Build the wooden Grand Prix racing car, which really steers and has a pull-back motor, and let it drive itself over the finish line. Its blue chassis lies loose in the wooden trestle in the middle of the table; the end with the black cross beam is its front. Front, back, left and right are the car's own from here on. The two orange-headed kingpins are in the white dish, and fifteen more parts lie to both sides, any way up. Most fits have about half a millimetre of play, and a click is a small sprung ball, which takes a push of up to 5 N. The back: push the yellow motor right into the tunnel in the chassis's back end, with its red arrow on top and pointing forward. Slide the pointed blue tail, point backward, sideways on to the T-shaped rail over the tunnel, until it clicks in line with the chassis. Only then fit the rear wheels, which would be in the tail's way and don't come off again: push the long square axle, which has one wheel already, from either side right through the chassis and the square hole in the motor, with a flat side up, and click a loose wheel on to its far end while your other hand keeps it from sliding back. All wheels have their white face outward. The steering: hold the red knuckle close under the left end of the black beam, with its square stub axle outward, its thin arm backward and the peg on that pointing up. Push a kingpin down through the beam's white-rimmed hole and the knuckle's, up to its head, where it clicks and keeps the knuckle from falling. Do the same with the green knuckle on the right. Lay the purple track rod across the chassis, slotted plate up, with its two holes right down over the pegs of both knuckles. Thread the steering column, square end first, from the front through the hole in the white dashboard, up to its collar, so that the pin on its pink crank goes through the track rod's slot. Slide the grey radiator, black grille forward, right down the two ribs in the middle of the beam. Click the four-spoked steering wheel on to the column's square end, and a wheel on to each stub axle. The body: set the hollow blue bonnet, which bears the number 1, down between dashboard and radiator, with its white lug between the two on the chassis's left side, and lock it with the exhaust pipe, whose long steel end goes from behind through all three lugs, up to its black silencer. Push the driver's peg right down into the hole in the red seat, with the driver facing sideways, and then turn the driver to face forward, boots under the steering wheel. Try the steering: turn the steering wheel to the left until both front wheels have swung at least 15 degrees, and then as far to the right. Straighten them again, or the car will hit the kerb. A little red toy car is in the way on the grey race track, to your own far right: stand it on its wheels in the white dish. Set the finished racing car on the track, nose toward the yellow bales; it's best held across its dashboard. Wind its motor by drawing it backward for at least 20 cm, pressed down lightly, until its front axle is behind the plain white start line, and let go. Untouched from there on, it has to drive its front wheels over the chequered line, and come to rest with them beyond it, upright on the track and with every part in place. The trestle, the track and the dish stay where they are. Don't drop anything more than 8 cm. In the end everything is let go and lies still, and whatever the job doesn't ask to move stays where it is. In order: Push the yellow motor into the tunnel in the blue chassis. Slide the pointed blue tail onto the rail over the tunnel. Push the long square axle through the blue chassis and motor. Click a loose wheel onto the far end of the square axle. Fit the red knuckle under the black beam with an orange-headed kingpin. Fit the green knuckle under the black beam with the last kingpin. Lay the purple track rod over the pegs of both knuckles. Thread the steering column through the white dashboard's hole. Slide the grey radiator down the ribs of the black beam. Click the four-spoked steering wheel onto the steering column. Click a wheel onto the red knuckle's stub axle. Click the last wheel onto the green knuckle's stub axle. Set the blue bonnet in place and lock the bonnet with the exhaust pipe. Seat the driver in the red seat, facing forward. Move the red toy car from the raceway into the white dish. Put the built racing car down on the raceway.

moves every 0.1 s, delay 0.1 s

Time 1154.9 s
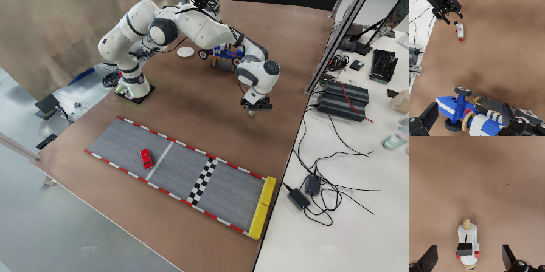C556 R565702436500597526400499504088e459597462 L505628539541583463412547508087e515555677

R501498501
R500498501
R499498501
R499499501
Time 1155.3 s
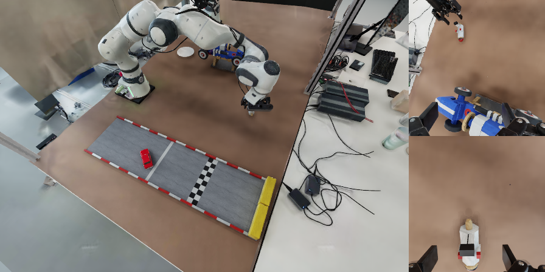C556 R566702436501596526400499504088e459598462 L505628539541584463412547508087e515555677

R499499501
R498499501
R498499501
R498499501
R498499501
R498499501
R498499501
R498499501
R498499501
R498499501
R498499501
R498499500
R500507502499500500478
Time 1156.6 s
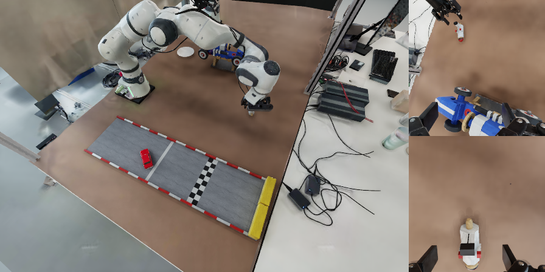C556 R566702437501596526400500504088e460598462 L505628539541584463412547508087e515555677

R503515504499500500478
R503515504499500500480
R505519504498500499490
R506521502
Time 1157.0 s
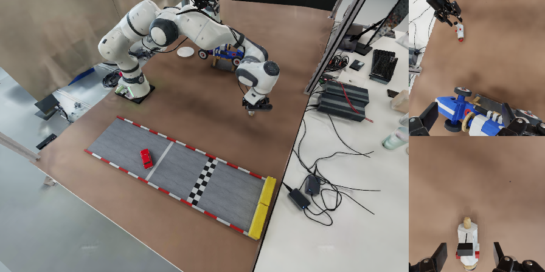C556 R565704438500596527400499503066e460598463 L505628539541584463412547508087e515555677

R506522501
R505519500
R505517500
R505515500
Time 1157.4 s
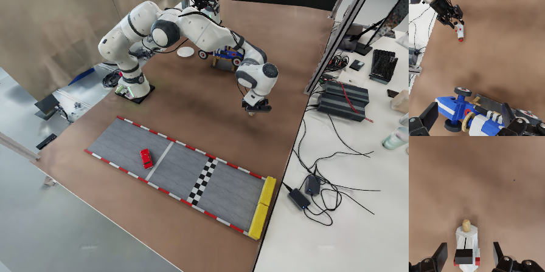C556 R565708439500597526400499503066e461600463 L505628539541584463412547508087e515555677

R506515500
R506513500
R506513500
R506514500
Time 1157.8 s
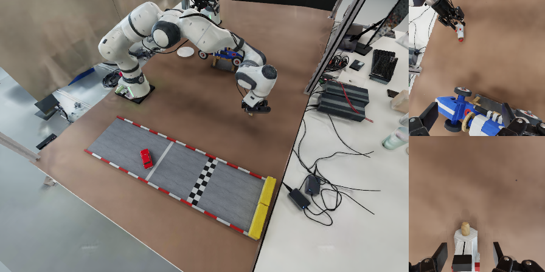C556 R565711440499597525400499503066e461601464 L505628539541584463412547508087e515555677

R506512500
R506510499
R506508499500501498482
R506506499500501498482
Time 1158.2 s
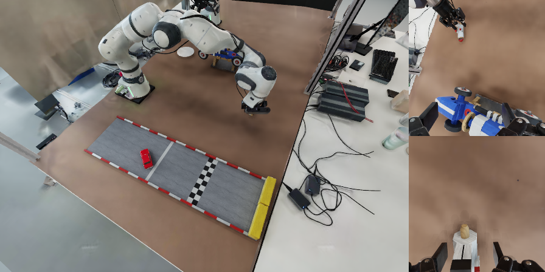C556 R565712440499597525400498503064e461602464 L505628539541584463412547508087e515555677

R506506499500501498484
R506506498500501498494
R505505499
R504504500
